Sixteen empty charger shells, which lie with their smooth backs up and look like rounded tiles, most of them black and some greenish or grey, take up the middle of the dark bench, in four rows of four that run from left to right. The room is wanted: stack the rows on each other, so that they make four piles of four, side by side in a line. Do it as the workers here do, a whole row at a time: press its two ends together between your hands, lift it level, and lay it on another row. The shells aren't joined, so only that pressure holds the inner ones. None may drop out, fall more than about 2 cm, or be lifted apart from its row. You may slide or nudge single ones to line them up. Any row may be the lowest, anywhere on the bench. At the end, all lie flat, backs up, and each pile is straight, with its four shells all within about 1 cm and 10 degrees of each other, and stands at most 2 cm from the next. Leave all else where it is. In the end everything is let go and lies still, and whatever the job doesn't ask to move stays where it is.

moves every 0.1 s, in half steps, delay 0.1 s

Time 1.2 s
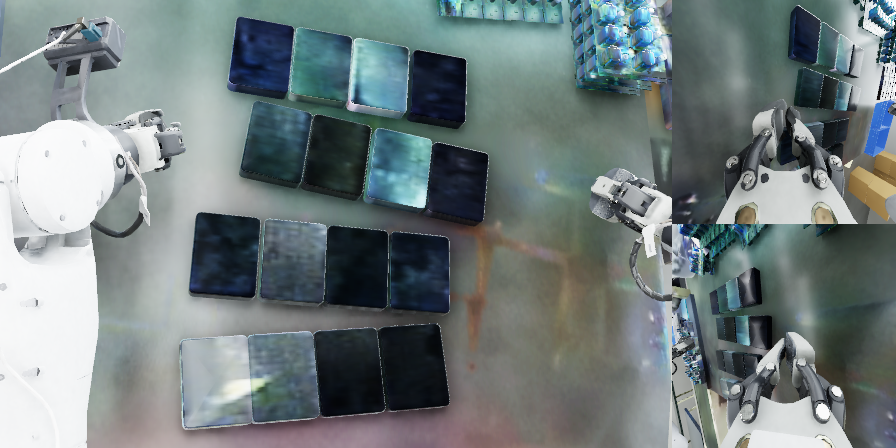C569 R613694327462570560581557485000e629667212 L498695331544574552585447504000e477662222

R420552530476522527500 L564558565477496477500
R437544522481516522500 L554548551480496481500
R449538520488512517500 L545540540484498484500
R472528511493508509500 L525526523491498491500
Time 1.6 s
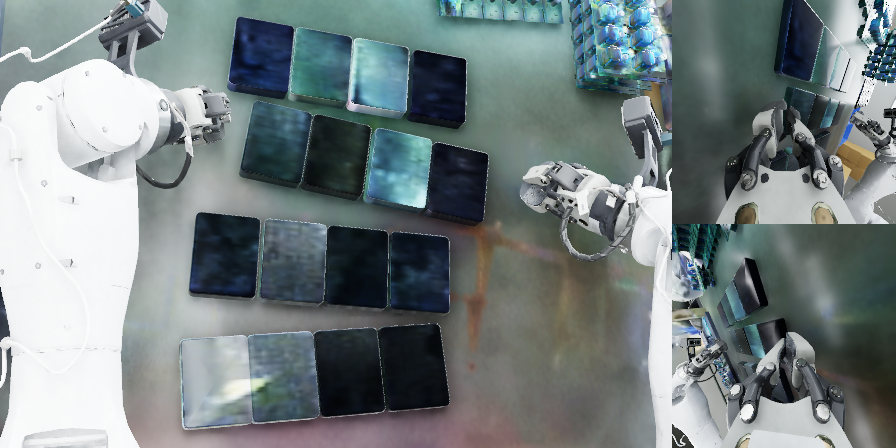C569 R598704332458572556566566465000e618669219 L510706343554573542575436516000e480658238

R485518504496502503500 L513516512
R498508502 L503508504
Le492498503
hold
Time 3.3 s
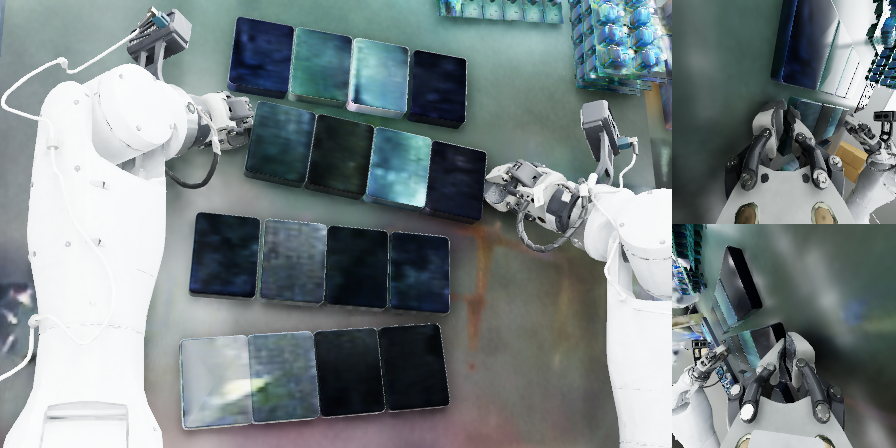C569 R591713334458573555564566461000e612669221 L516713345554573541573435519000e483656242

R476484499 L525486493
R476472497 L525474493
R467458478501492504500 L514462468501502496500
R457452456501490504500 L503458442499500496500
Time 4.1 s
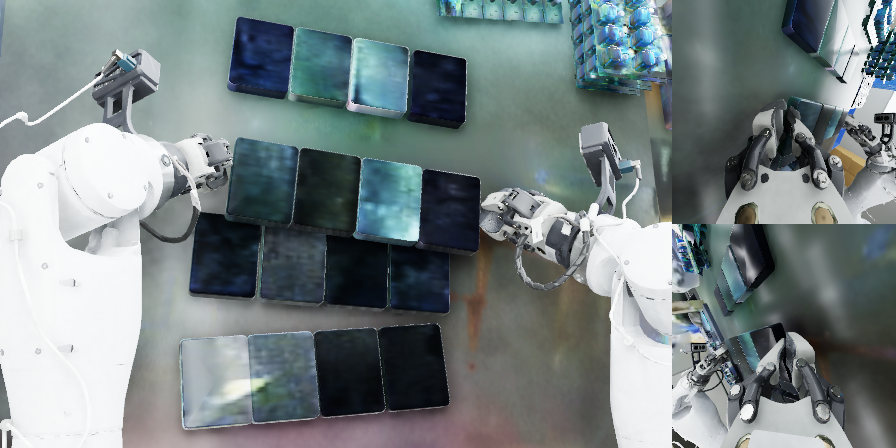C569 R584704319457573553566566464000e612669208 L509704325551573545572435524000e480663220

R440506418499486506500 L487512399
R453506444497490506500 L500510436
R465498473499494504500 L514500470
R472496486499494506500 L520496486
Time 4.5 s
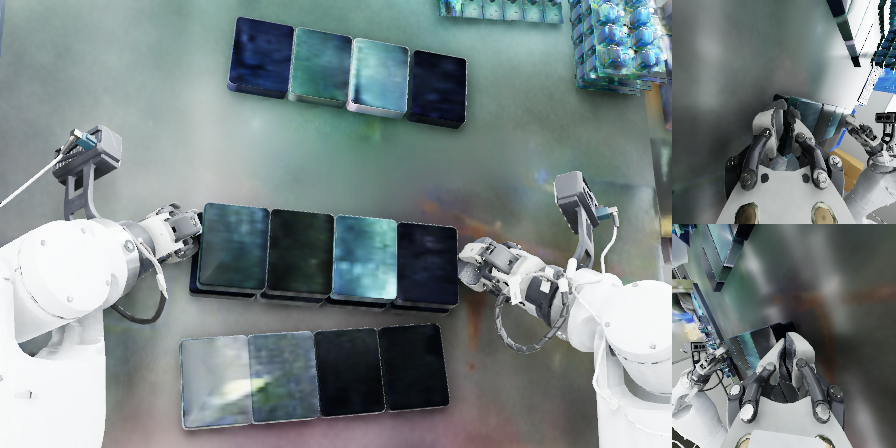C569 R578706306455573551568565466000e610666196 L502707309549574546572436527000e477663202

R475492493501494506500 L523494495501502494500
R475492493501494506500 L523494495501502494500
R475492493499496506500 L523494493501504494500
R475492493499496506500 L525494495501504494500
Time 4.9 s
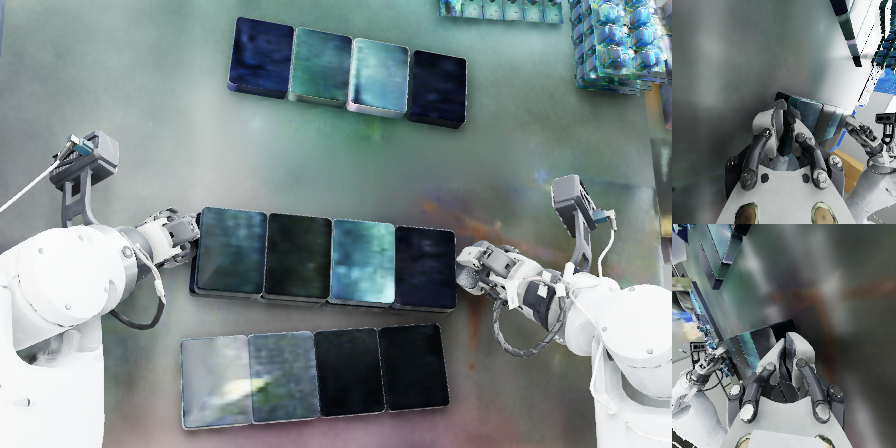C569 R578706305455573551568565467000e610666195 L502707308548574547571436527000e477663201

R475492493499494506500 L525494495499504494500
R475494493499494506500 L525494495499504494500
R475496493501494506500 L523498495501506494500
R473498492501496506500 L523500495501506494500
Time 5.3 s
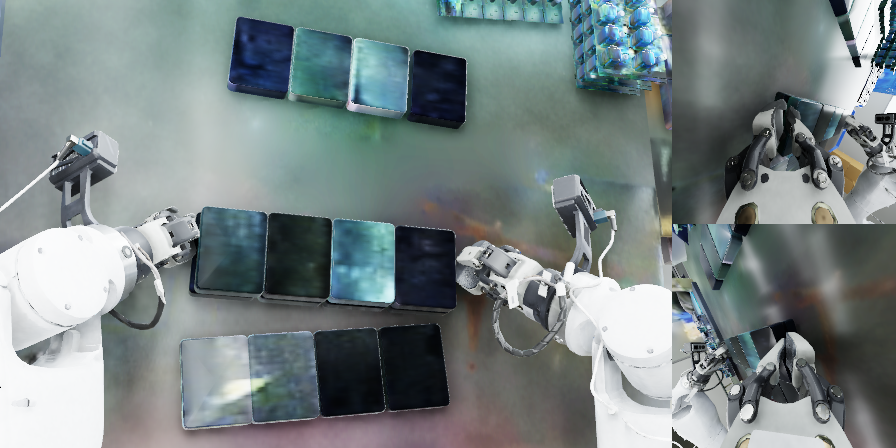C569 R578706305454573551568565467000e610666195 L502707308549574547571435527000e477663201

R473500490499496506500 L521502495499506496500
R473500490499496506500 L521500495499504496500
R481500493499496506500 L516500498501504496500e482496502
R486502496499494506500 L512502500501504494500e477496503
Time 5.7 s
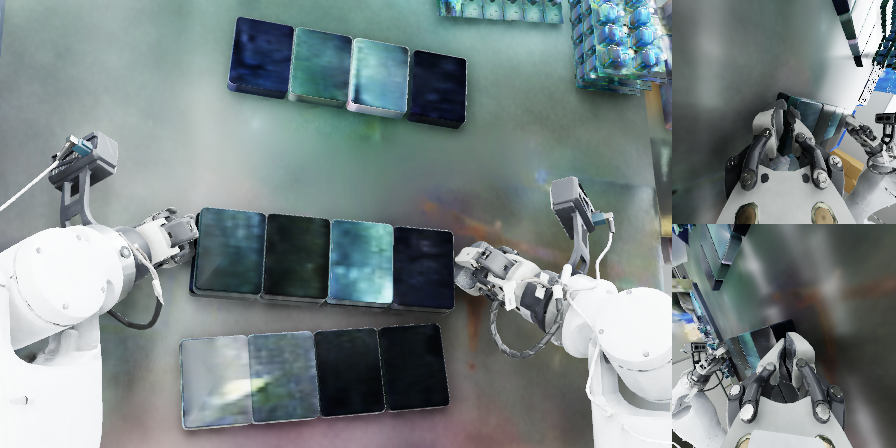C569 R577707305455573551568566467000e610666194 L502708309549573547571435527000e476663201

R498500498499494506500 L502504496499506496500
R510498497 L492500497
R520498486 L482500484
R525500477500498498500 L472500470500496500500
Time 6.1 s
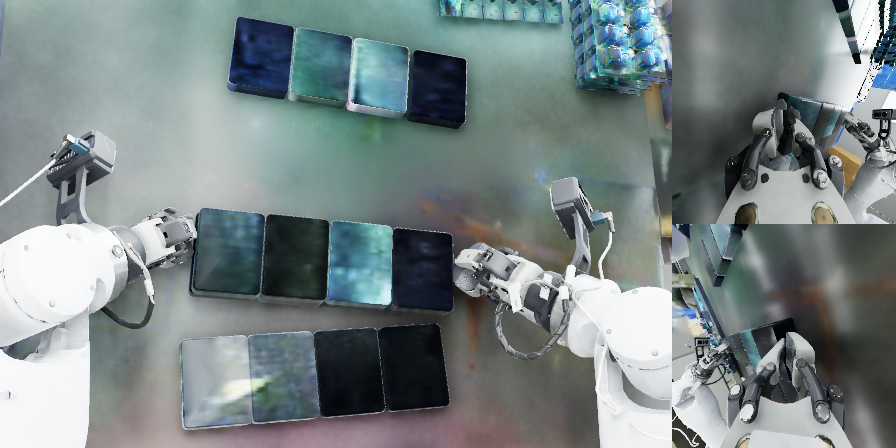C569 R578707305451571550566568468000e611666194 L501708308552572546570434525000e473662200

R514502457498494498500 L477502441500492500500
R503502442498490500500 L484500417500492500500e498478409
R497502429500488500500 L491502398498490500500e508468392
R494502425500488500500 L492504390498490502500
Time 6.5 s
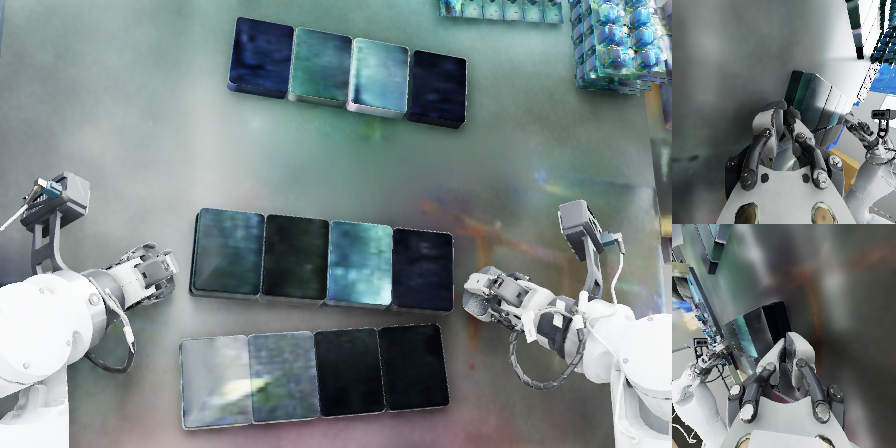C569 R580707296449572548568567472000e613663187 L497708296549572549569434529000e473659187

R491502428498490500500 L497504395498490500500
R492504434498490500500 L499504401498490498500
R492502451500492500500 L499504425498492498500
R495502463 L499504447498494500500
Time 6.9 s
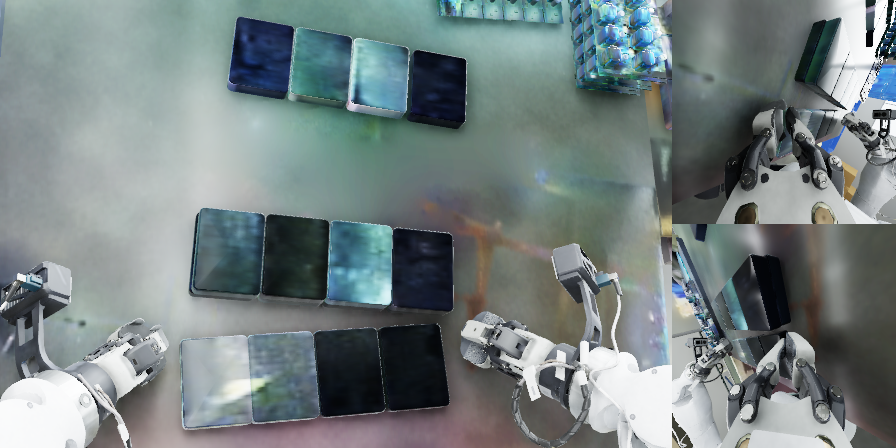C569 R578708283446572544570567477000e615657177 L495708276546572552567434534000e477651168

R496500481 L501500476
R497500492 L501500490
hold
hold
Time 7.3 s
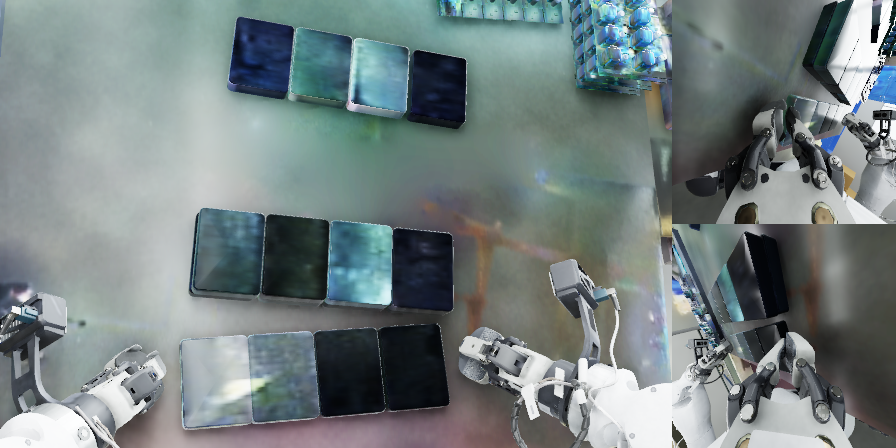C569 R578708279445572543571567477000e615655174 L495709272545573552566434535000e479647163

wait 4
R498510500 L502508500
R496518499500498500500 L504518501
R490526499 L512524500
R486524500 L516526500
R482514498 L520516501
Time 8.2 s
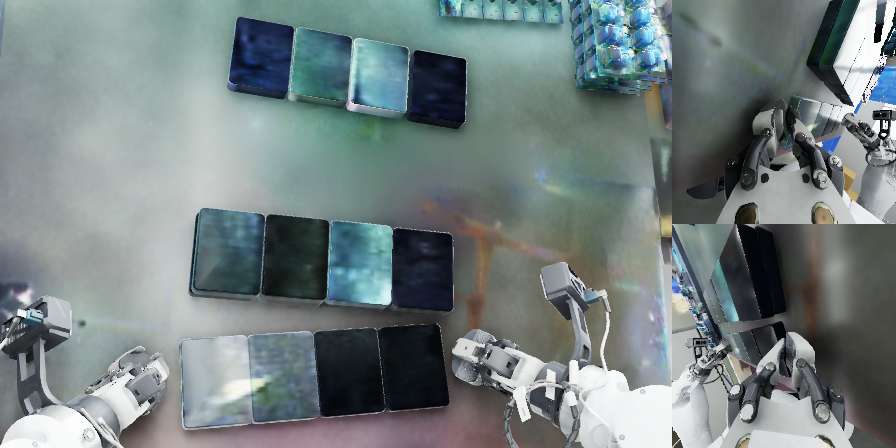C569 R576711279445572543571567478000e615655174 L496712272544573553566434535000e480648163

R482506498 L518506502
R484502500 L518500502
R486502498 L516498502
R484498498 L518498502
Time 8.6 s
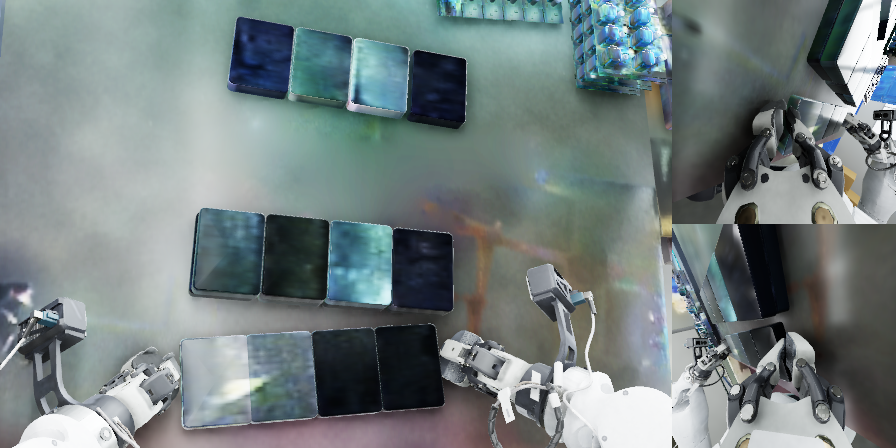C569 R574712279446572543571567478000e613655174 L499713272544573553567434536000e482648163

R480496497 L522496501
R480480495 L520478501
R482464496 L520462499
R481448493499496506500 L518448498
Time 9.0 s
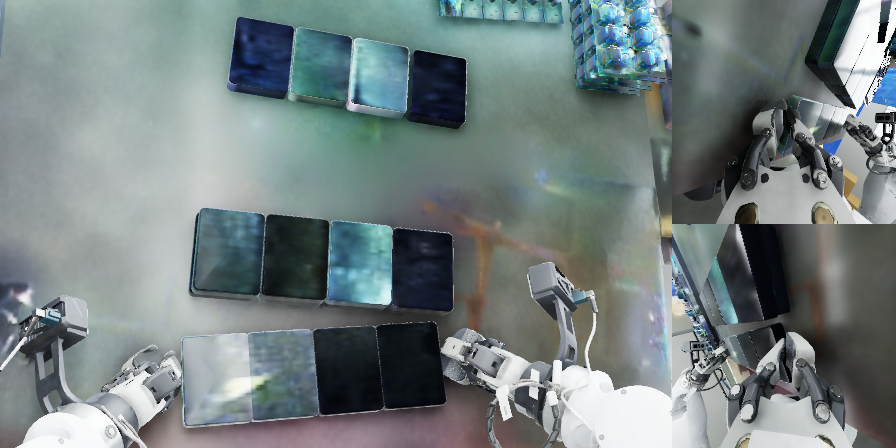C569 R574711280448573544572565477000e613655174 L499711272542574553567435537000e482648163

R481440493499496506500 L518442498
R480446497499496506500 L520446505501504494500
R482454502 L519452510501504494500
R485470526499500504500 L523470543502508496500
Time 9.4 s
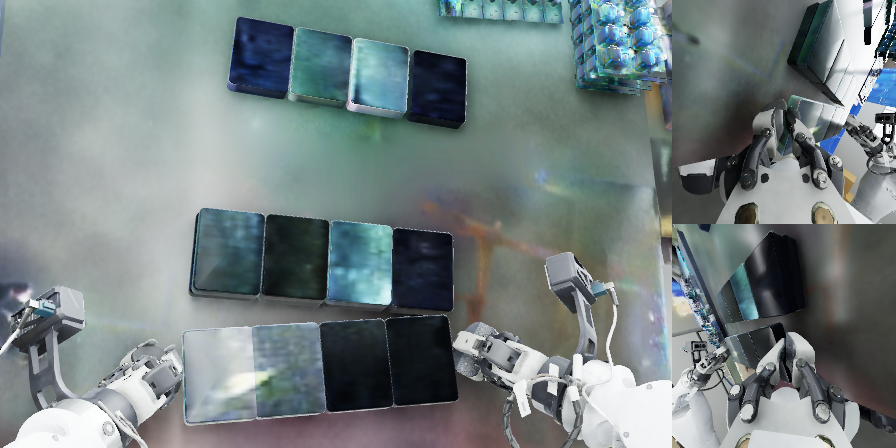C569 R574701280447573544572566476000e613655175 L499702273542574553567436537000e481648164

R488484547499504504500 L525482574502512496500
R489492567501508506500 L527490600502516496500
R490494577499508506500 L529492617502518496500
R492498578499508504500 L530496613501518496500
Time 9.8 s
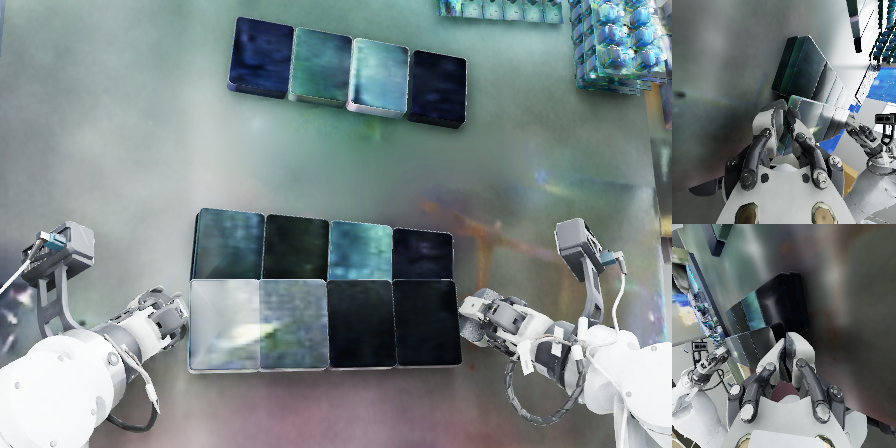C569 R575699291450573547570566472000e612661183 L500700288545574550569435533000e476656178

R491502573501506504500 L529500605501516496500
R488504549501504506500 L525504570501512496500
R484502528 L525502540501510496500
R483500508 L523502513499508496500e485500520
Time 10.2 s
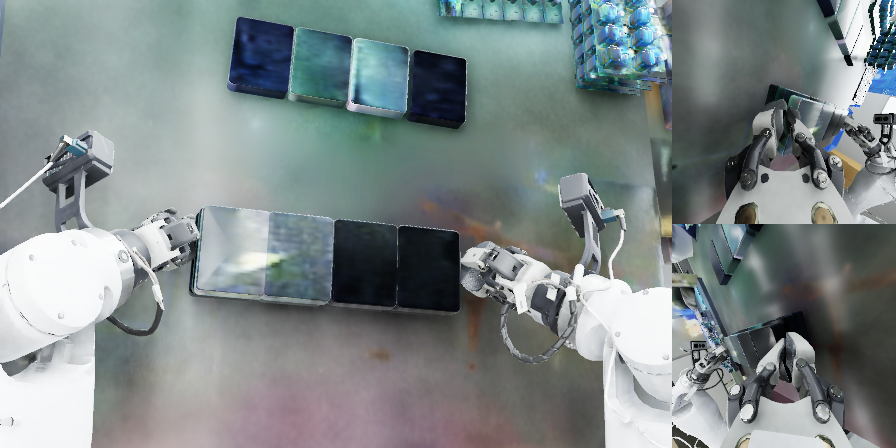C569 R577701304453573551568566468000e610666194 L502701307549573548571435528000e472662198

R482496502 L520498501499506496500e487498506
R480496497 L519500494
R480494497 L519498494
R480494495 L519498494
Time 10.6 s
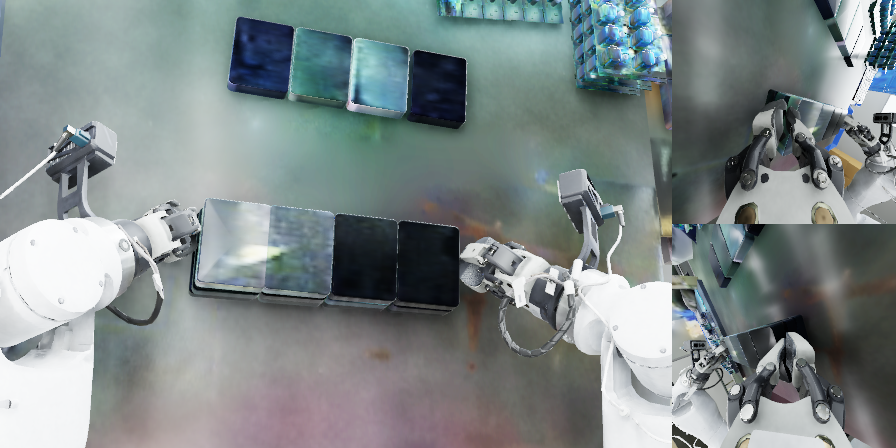C569 R577701305454573551568566468000e610666195 L502701308549573547571435527000e470662201

R480494495 L519498494
R480494495 L519498494
R482494496 L519498494
R482498498499496504500 L519500492
R482500498499494504500 L519504490501502496500
R482502498499494504500 L519506490
R482502498499496504500 L521506491
R488500498499496506500 L515504496
R494500499499496506500 L508502497
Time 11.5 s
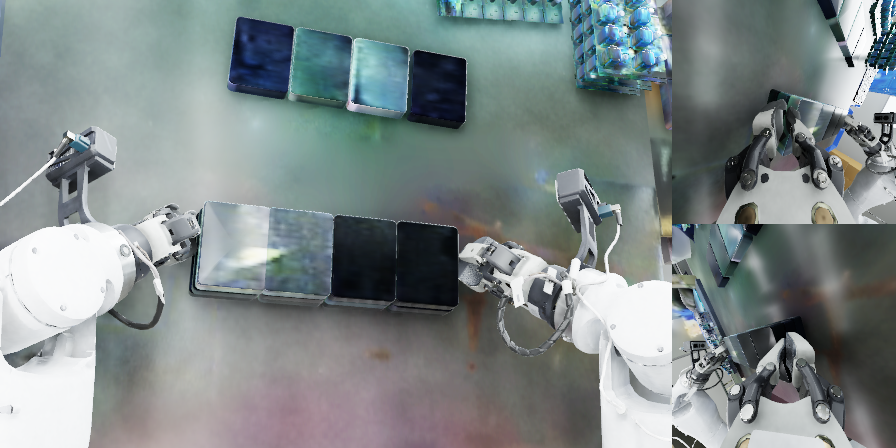C569 R577702305453573550568566468000e610666196 L502703308549573548571435527000e470662200

R504500499 L498500500e481496504
R514500498 L486498500e475494505
R525500509498500498500 L476502513500500502500
R534502520 L471502524500496502500
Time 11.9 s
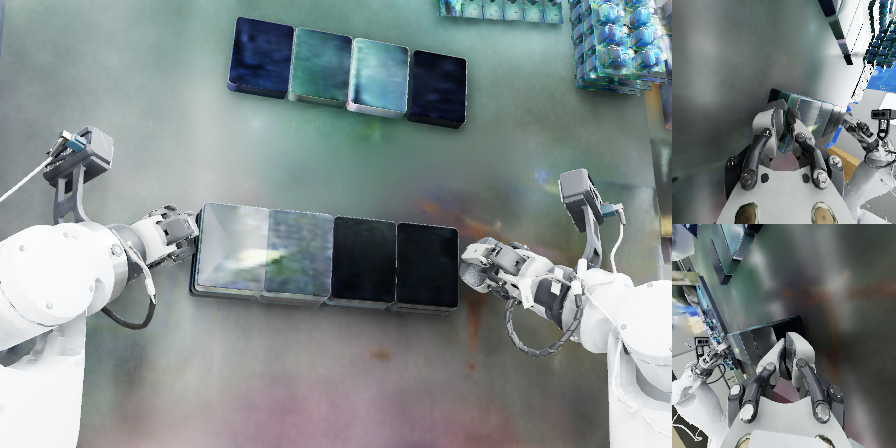C569 R579702305451572549567567469000e612667198 L500703308551572547570433527000e468661202

R529500544499502492500 L480500548500492500500
R524502562500504488500e528512564 L486500565500490500500
R516498583500504484500e526512584 L497498586500488500500
R514498593500506482500 L501498599500488500500
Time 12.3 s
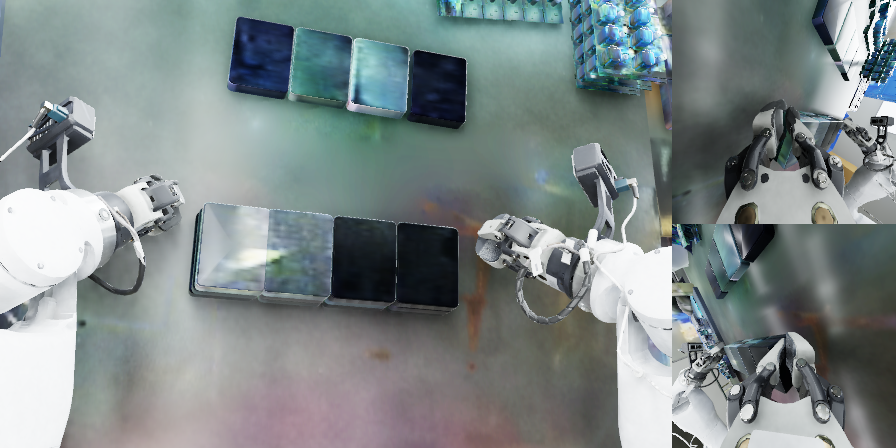C569 R584703315457576549571562467000e615668206 L497703318548572550568434531000e468661209

R511494606500506482500 L506496610500486500500
R512496610501506480500 L505498616500484500500
R514494615501506480500 L507496618500484500500
R514494615499506480500 L505498618500484500500
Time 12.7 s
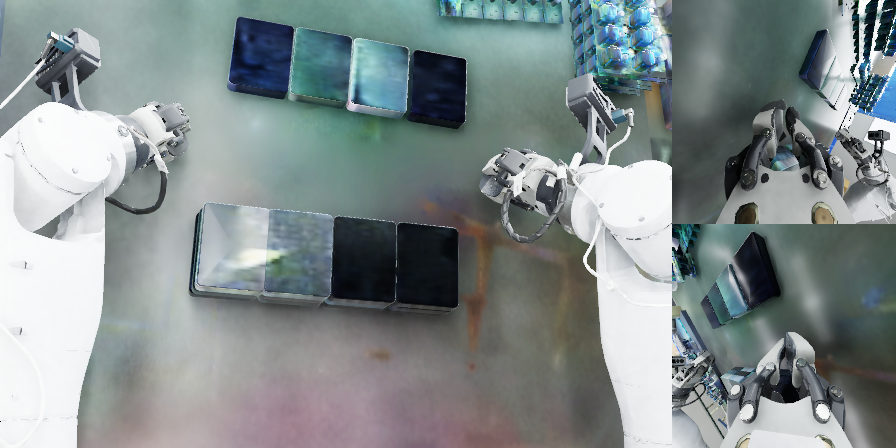C569 R587703335471581551577551463000e615668227 L498703341542572555564434538000e473660228

R514498609498506482500 L506500614500486500500
R515500603500506482500 L507504606500486500500
R511510586500506484500 L505514589500488500500
R506516575500506488500 L504522577498490500500
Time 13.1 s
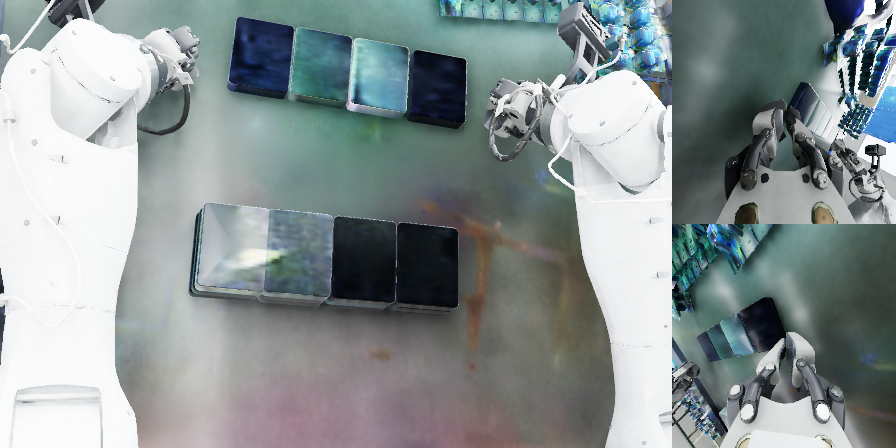C569 R590704356484584551582540459000e613663247 L498705363536572559560433545000e478653246

R504516551499504492500 L501522553498492500500
R504510535499502494500 L504514535
R502506516e484490516 L500510516
R501500506e487496506 L499500506
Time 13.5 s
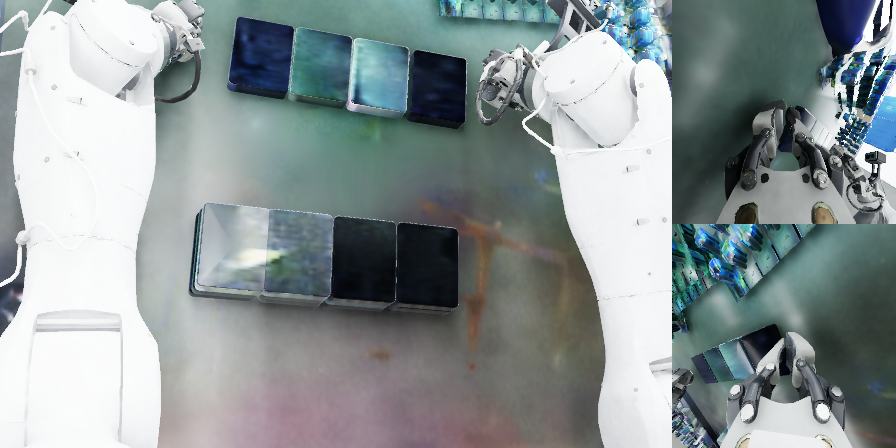C569 R591707366491585551583535457000e610658256 L499709373533572561558434548000e481645257

hold
hold
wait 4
R498510500 L498506500
R494520499 L494510501
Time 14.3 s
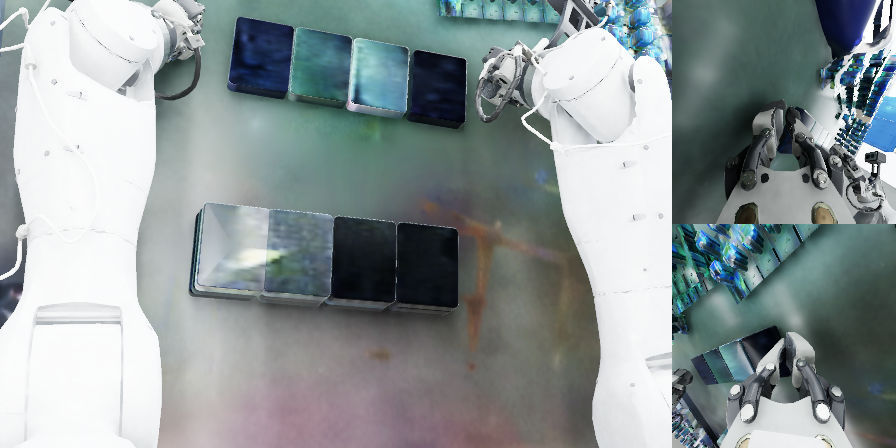C569 R591708366491585551583535457000e608658256 L499709373533572561558433548000e481644258

R492524499 L496516499
R490524499 L500516500
R484516500499500504500 L502516498
R478508499 L506514499
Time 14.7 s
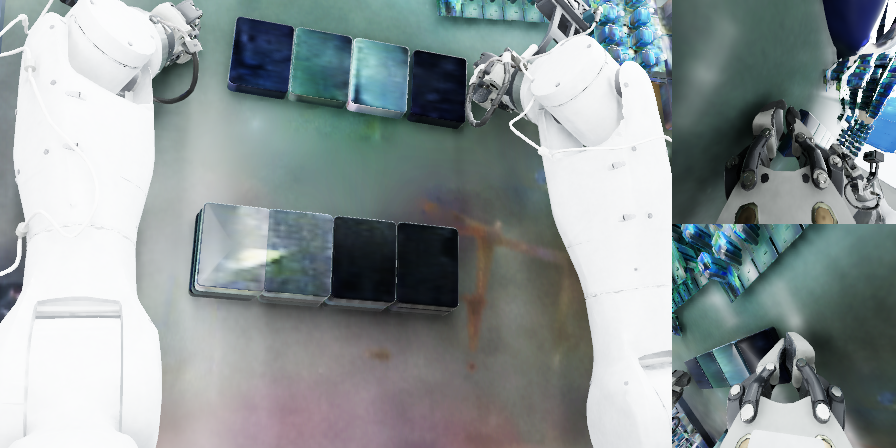C569 R589711366491585551583535457000e607658256 L498711373533572561558434548000e482644259

R475502503500498512500 L506510499
R471502502501496520500 L506508499
R477502503503494527500 L506504501
R476504501504494533500 L506502501
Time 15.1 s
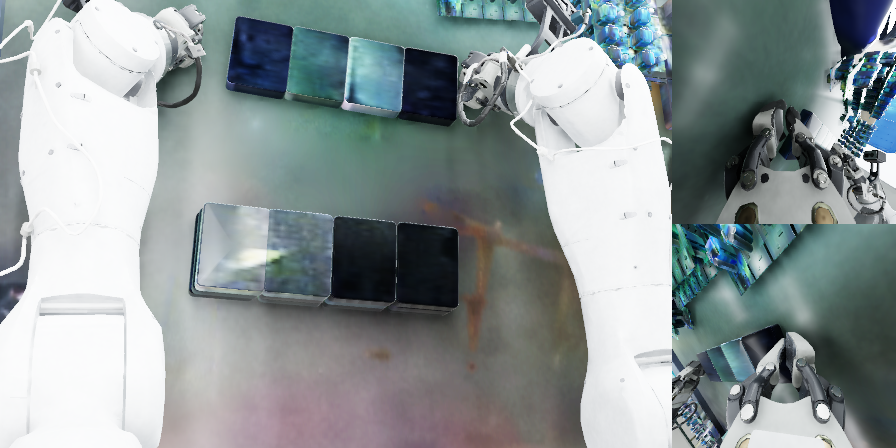C569 R582711367477582552579547461000e605658256 L500713373533572560557434548000e482643260

R482506500502494533500 L508500501
R484508498502494533500 L508500499
R490506499501496526500 L506502499
R496504499500498518500 L504504499
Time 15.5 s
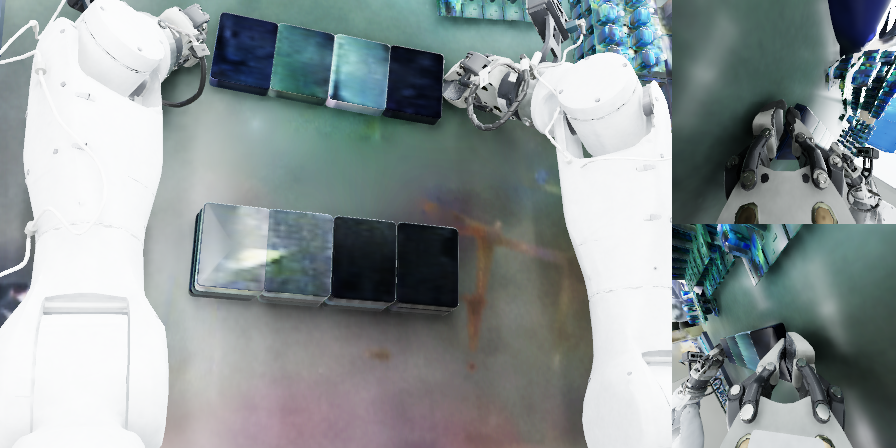C569 R578712367457574552568564465000e606658256 L501713373533572561557433548000e483643260

R500500502501500510500 L502504498
hold
hold
hold
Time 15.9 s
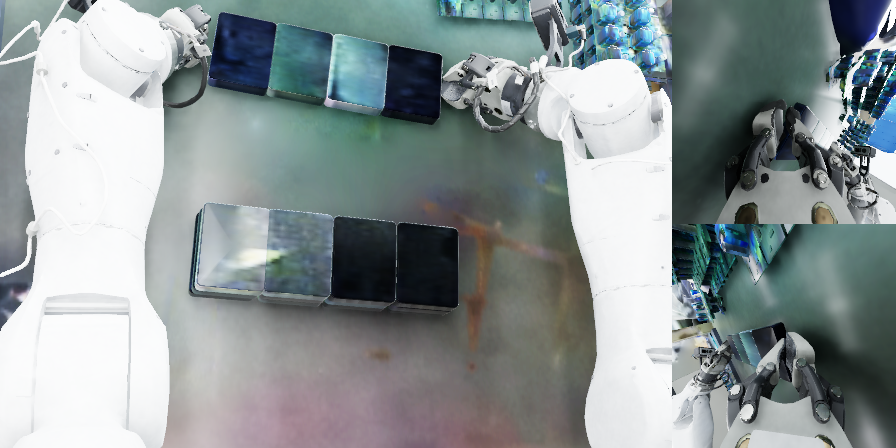C569 R578712367453572552565567466000e607658256 L501713373533572561557433548000e483643260

hold
R498500500 L512502500
R494500499 L522500499
R488500500 L525500497
R480500499 L529500496
R479480493 L525482491
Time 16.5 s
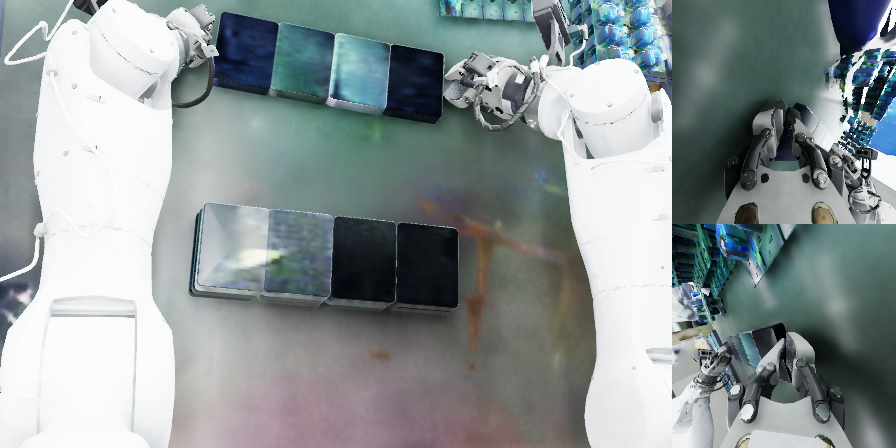C569 R579712368455572553565567465000e606658256 L502713373531573561558434548000e484644259

R479462489 L524462489
R476440469 L522442469
R473430446500494502500 L519432444
R472432418502492502500 L517436415
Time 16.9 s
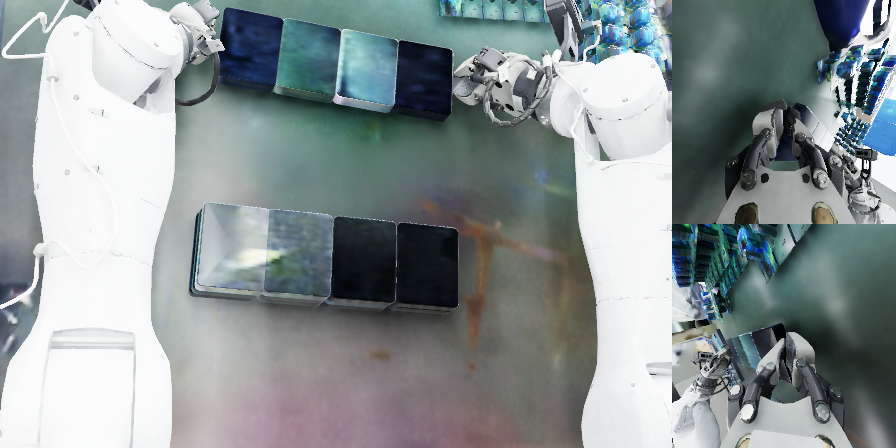C569 R579704364456573552565566463000e607660252 L502705369531573561557435550000e483650252

R472438402502492502500 L517440399500502498500
R473462384500492502500 L518462379
R474478374500492502500 L519476369
R473494365499492504500 L520494361501502496500e509536370
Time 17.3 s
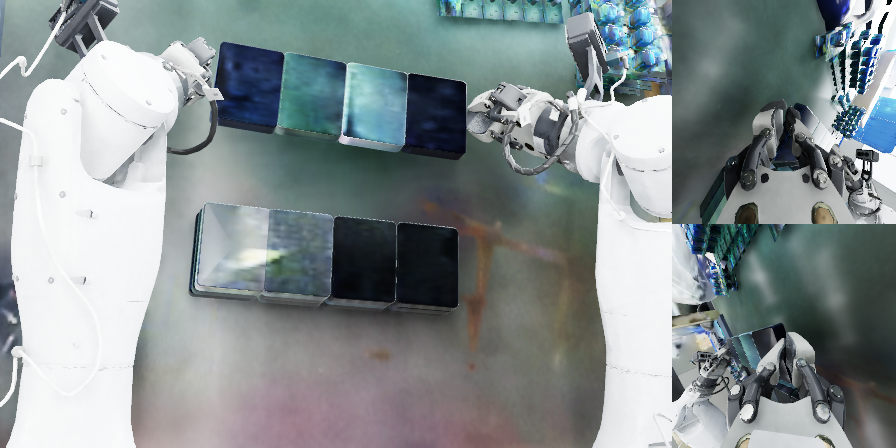C569 R578694345455573552566566465000e608667235 L501694349529573562557435550000e480660232

R473498365499492504500 L520500361e519524367
R472500369498492504500e521504382 L519502367499502494500
R471500377498492504500e522494388 L518502375499502494500
R471504393499492504500 L518506393
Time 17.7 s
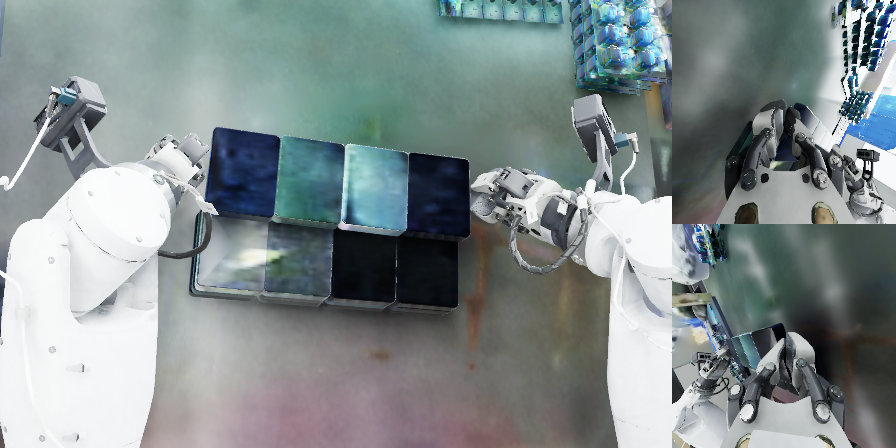C569 R578693320455573552567566466000e611669213 L501694323528573563556435550000e482664207

R472508408497494506500 L518508410499504496500
R474508438497494506500 L520508440e525490443
R475504462499494506500 L521506462499504494500e526494467
R477498479499494506500e510496485 L522500483499502494500
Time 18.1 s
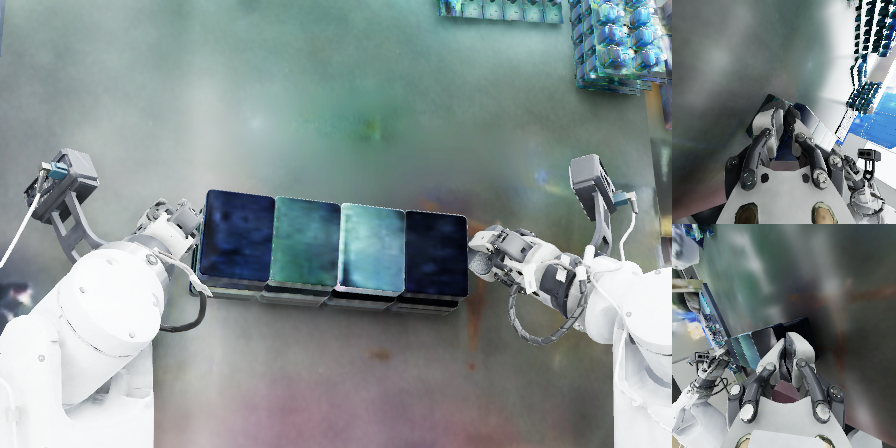C569 R577696306455573551568565467000e612667198 L500696309527573563556435551000e484662192

R475496487499496506500e509498495 L523498491499504494500
R477494491499494504500 L523496495499504496500
R475494491499494506500 L523496495499506496500
R477492493499494506500 L523496497501506494500
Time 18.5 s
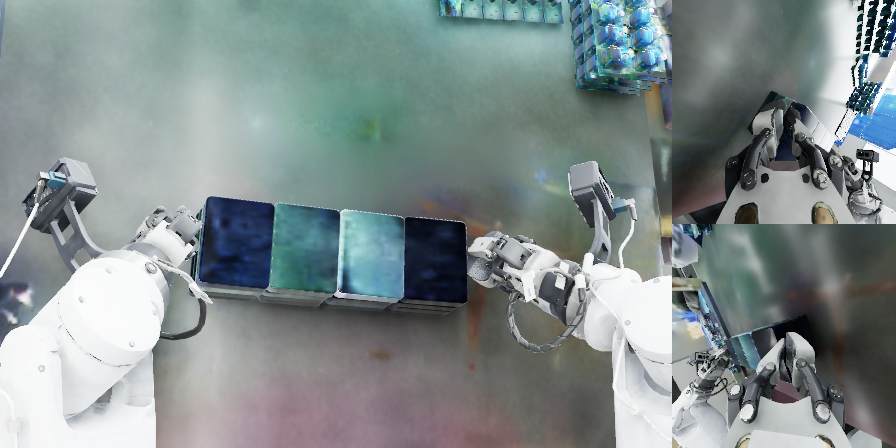C569 R577696305454573551568566467000e614666197 L500697307527573562556435552000e486662190

R477492493499496506500 L523496497501506494500
R477494493499496506500 L523498495499504494500
R477494493499496506500 L523498495499504494500
R477494493499496506500 L523498495499504494500
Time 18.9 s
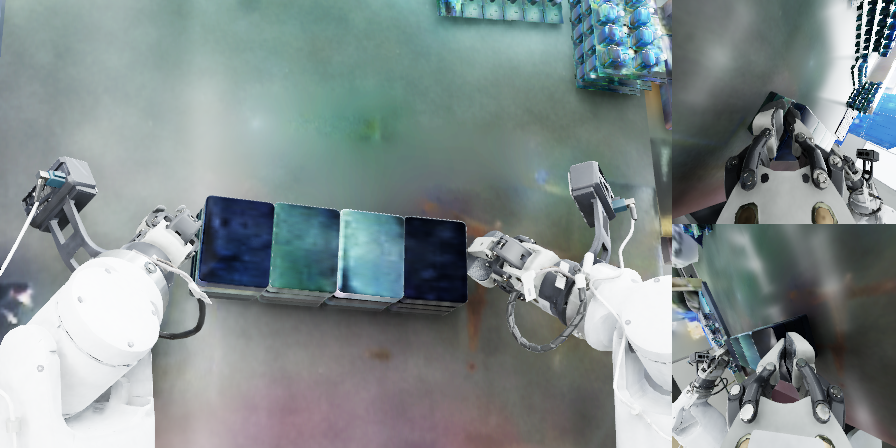C569 R577696305454573551568566467000e614666197 L500696308527573563556435551000e486662190

R475496493499496506500 L523502497499506496500
R475500491499496506500 L521506497499506496500
R473502490499496506500 L520506499499506494500
R473500490499494506500 L520506499501506494500
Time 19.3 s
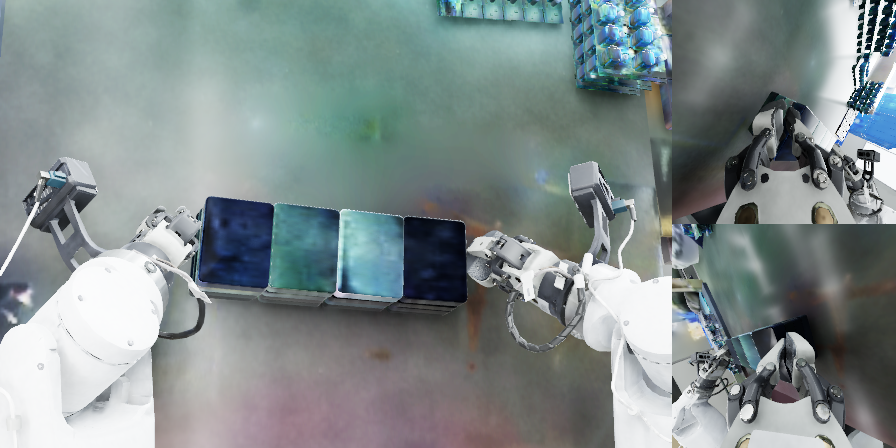C569 R577697306455573552568566467000e613666196 L500697308527573562556435552000e485662190

R478500495499494506500 L514502500501504496500
R486502498497494506500 L508502499499504496500
R498500498498496504500 L500500498499504496500
R510500497 L490500499
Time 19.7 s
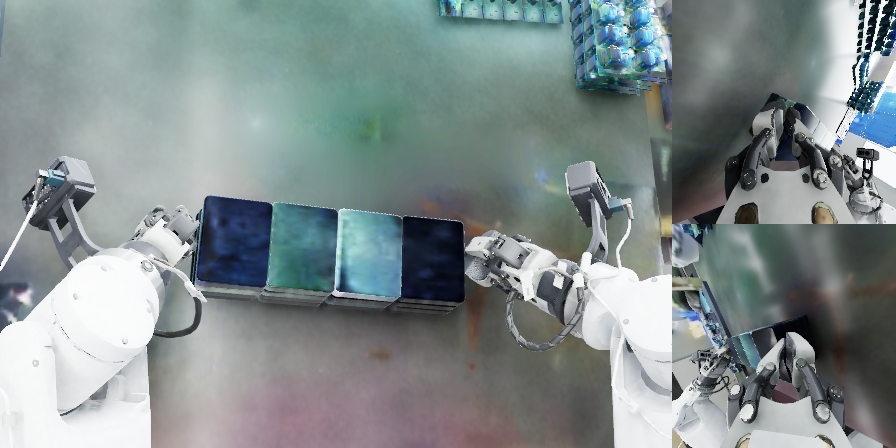C569 R577697306453572551567567467000e614666197 L500698308529573562556435551000e485662191

R525492493 L474492497
R537486493 L460484495
R537472493 L461470493
R534464490e543494495 L465464489
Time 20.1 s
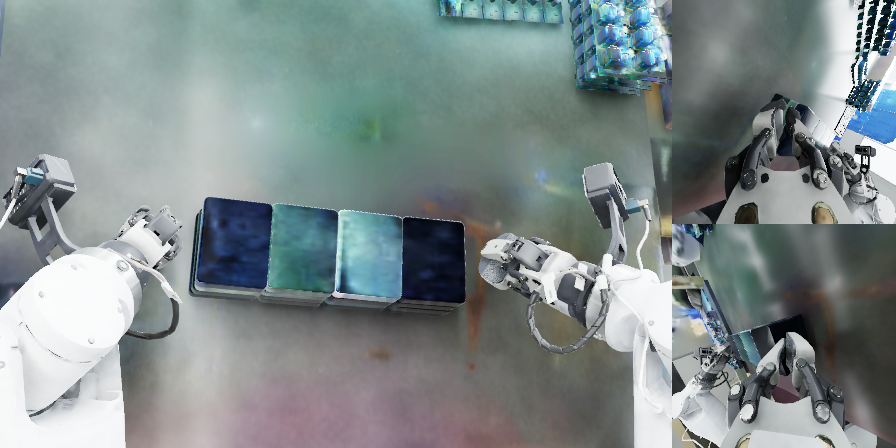C569 R582695305452572550567567468000e617666197 L495696307531573561556434550000e482662191

R530458488502500500540e549492496 L470458486500500500540
R530458488500500498540 L470454484500500500540
R528456487500500500540 L472452486502500500540
R528454489502500500540 L472454486502500502540
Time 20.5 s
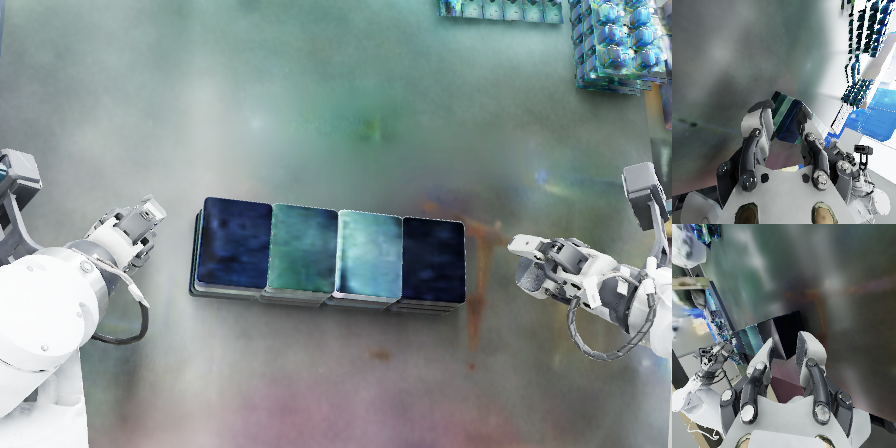C569 R588687302451572549567567468036e625665196 L490687304532572561556434550036e478661190

R526458489500500498540e546488500 L473460487500498502540
R522464489500500498540e552486501 L477464487500498500540
R517474492500500498540 L485472490500500500540
R511484495500500500534 L489482495500500502534e470492494
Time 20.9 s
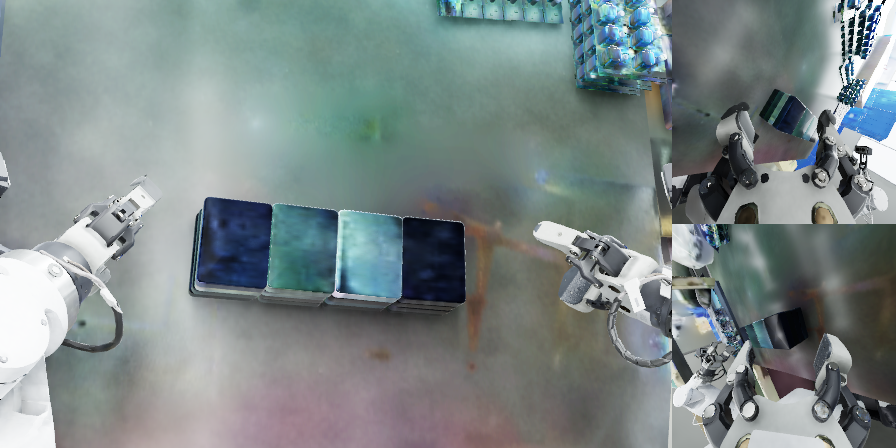C569 R592679300451572550567567468093e632663197 L485680302531573561555434550093e474660190

R504492497500500500519 L494490497500500500519e476492495
R502496498500500500506e514494498 L496498498500502502507
Re514494498
hold
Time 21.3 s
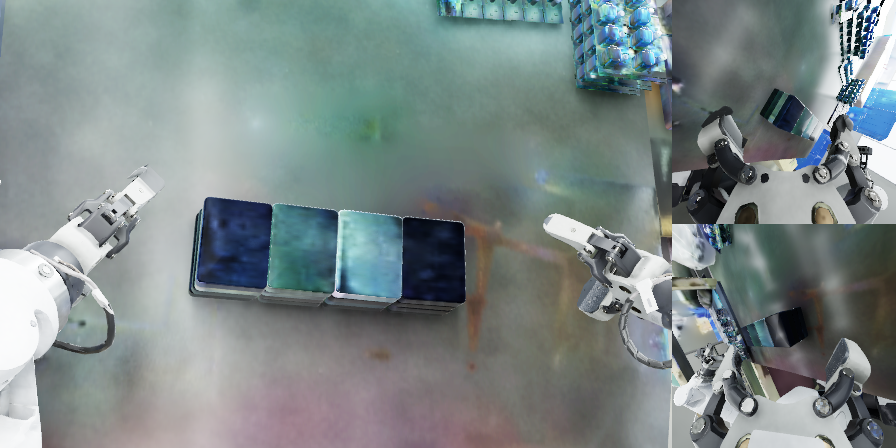C569 R593677300451572550567567468119e634662197 L484678301531573561556434550119e471659189

hold
hold
hold
hold
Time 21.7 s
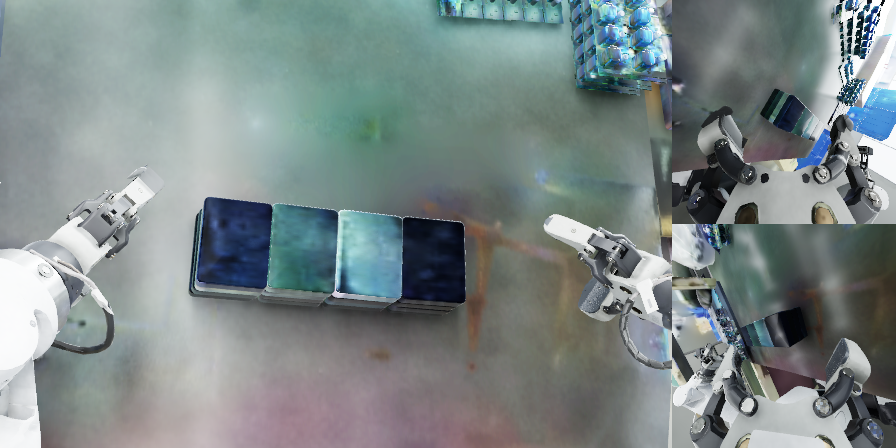C569 R593677300451572550567567468119e634662197 L484678301531573561556434550119e470659189

hold
hold
hold
hold
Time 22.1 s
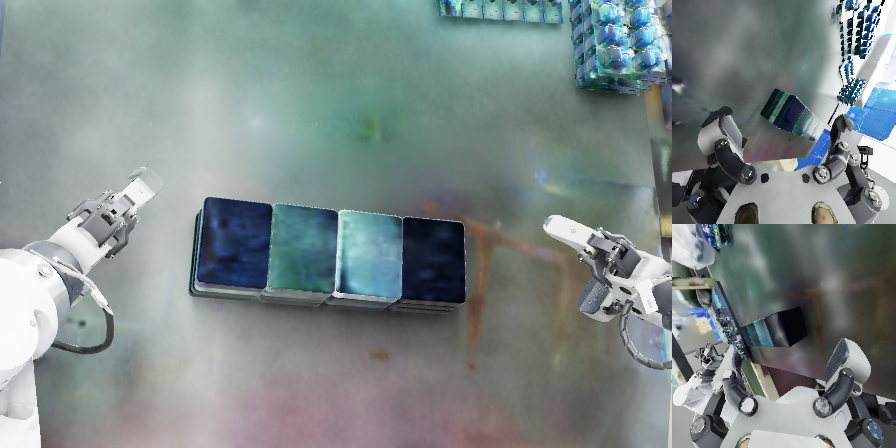C569 R593677300451572550567567468119e634662197 L484678301531573561556434550119e470659189

hold
hold
hold
hold
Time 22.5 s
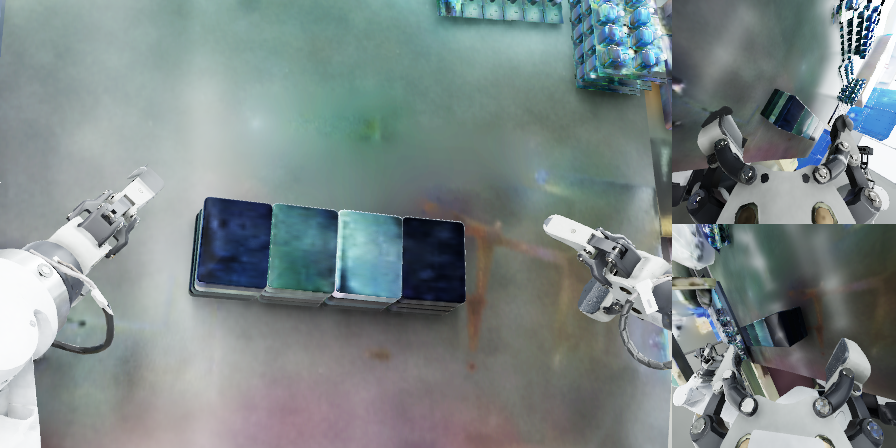C569 R593677300451572550567567468119e634662197 L484678301531573561556434550119e470659189

done
